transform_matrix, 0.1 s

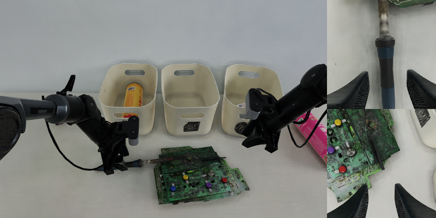R 379 -204 139, 11 47 -87, 98 -22 0, 32. L 372 137 48, 3 -32 -95, -100 -4 -2, 43. Camera -45 17 624, 74 1 -67, 0 -100 0
right matrix: 0.188 0.976 0.108 0.379 0.854 -0.217 0.472 -0.204 0.484 0.003 -0.875 0.139; gripper: 0.032
left matrix: 0.035 -0.999 0.035 0.372 -0.946 -0.044 -0.321 0.137 0.323 -0.022 -0.946 0.048; gripper: 0.043

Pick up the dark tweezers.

right matrix: 0.188 0.976 0.107 0.379 0.855 -0.216 0.472 -0.204 0.484 0.003 -0.875 0.139
left matrix: 0.123 -0.991 0.059 0.362 -0.939 -0.136 -0.317 0.145 0.322 -0.016 -0.946 0.089; gripper: 0.045
